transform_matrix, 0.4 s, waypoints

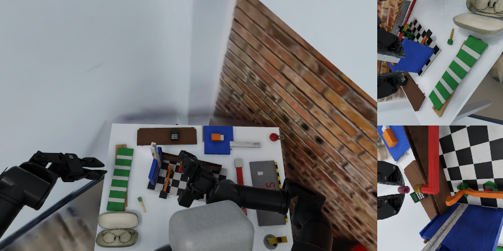R 451 46 131, 66 25 -71, 16 87 46, 13. L 351 350 225, 20 -56 -80, 85 51 -15, 24. Camera 75 47 1248, 41 -1 -91, 1 -100 2
right matrix: -0.737 0.164 0.656 0.451 0.417 0.873 0.251 0.046 -0.532 0.458 -0.712 0.131; gripper: 0.013
left matrix: -0.489 0.849 0.201 0.351 0.650 0.509 -0.564 0.350 -0.581 -0.145 -0.801 0.225; gripper: 0.024

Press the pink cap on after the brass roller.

right matrix: -0.733 0.161 0.661 0.444 0.413 0.878 0.244 0.047 -0.541 0.452 -0.709 0.129; gripper: 0.000
left matrix: -0.489 0.849 0.201 0.351 0.650 0.508 -0.564 0.350 -0.581 -0.145 -0.801 0.225; gripper: 0.025
